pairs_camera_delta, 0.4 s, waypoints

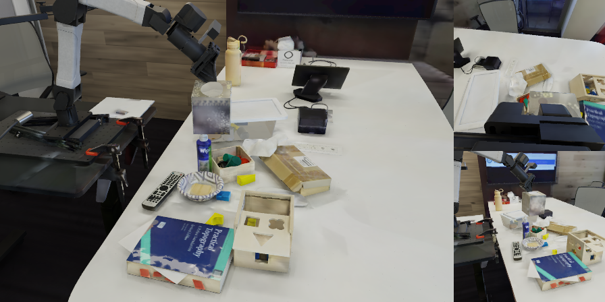R -42 -207 1136, 74 58 34, -5 55 -83, 4. Camera 726, 0 -87 -50

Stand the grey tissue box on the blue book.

position x=-38 y=+96 z=-136 rotation rx=-2.4 ry=+9.2 rz=+3.9 grip=-4
